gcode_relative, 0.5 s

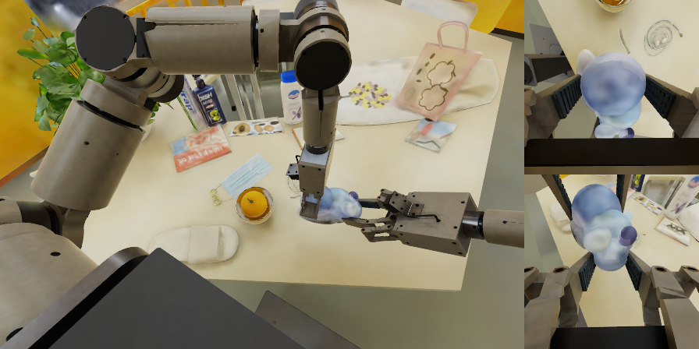R 442 30 169, 7 76 -64, 100 -9 0, 39. L 428 110 176, 0 0 -100, 98 18 0, 66. Base. Head 32 59. Camera 210 29 624, 42 40 -81, 50 -85 -17

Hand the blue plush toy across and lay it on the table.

T1 G91 G1 X0.0 Y0.0 Z0.0 A0.0 B0.0 C0.0 S19.9
T2 G91 G1 X-0.5 Y-0.6 Z0.1 A-0.1 B0.1 C-0.2 S75.6
